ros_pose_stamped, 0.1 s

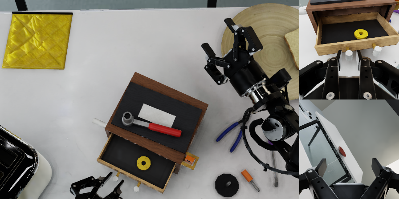R 589 -161 246, 88 48 1, 26 -50 83, 87. L 278 85 84, 70 -54 -47, -61 -79 -1, 31. Camera 101 5 1175, 33 -1 -94, -3 -100 0
right_pose: {position: {x: 0.5894, y: -0.1609, z: 0.2461}, orientation: {x: 0.519, y: 0.473, z: 0.692, w: 0.169}}
right_gripper: {position: 0.0874}
left_pose: {position: {x: 0.2783, y: 0.0848, z: 0.0836}, orientation: {x: 0.811, y: -0.279, z: 0.487, w: 0.164}}
left_gripper: {position: 0.0310}

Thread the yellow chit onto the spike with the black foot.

left_pose: {position: {x: 0.2713, y: 0.0899, z: 0.0912}, orientation: {x: 0.811, y: -0.279, z: 0.487, w: 0.164}}
left_gripper: {position: 0.0323}
